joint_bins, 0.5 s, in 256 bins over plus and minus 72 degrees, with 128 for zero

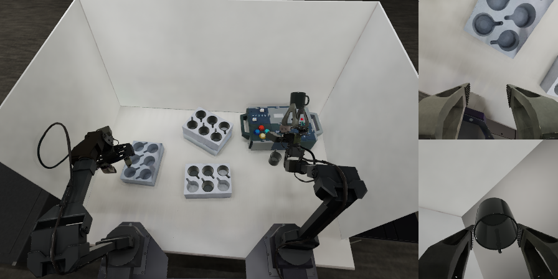R joints -6 9 51 0 -95 -136, 425 -330 383, 82 -8 57, -33 74 59, 49. L joints 8 -17 33 -1 72 -16, 262 323 242, 1 -1 -100, 39 -92 1, 46. Camera -104 -24 1030, 53 2 -85, 0 -100 -2

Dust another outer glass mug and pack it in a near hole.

129 128 128 128 129 128 138 128 128 128 128 128 128 174
